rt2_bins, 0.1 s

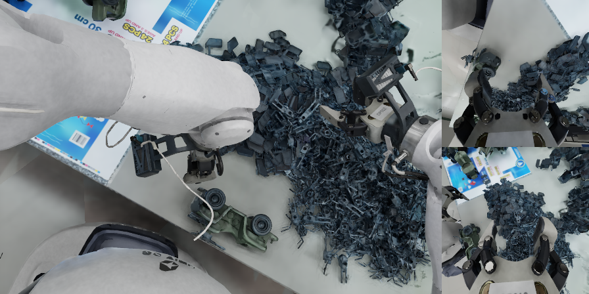R 491 -205 266, 45 65 -62, 82 -57 0, 78. L 333 1 130, -10 1 -100, 87 48 -8, 97. Camera 143 55 882, 29 -13 -95, 29 -93 22

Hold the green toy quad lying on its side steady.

0 128 128 128 128 128 128 95 117 110 127 127 126 112 57
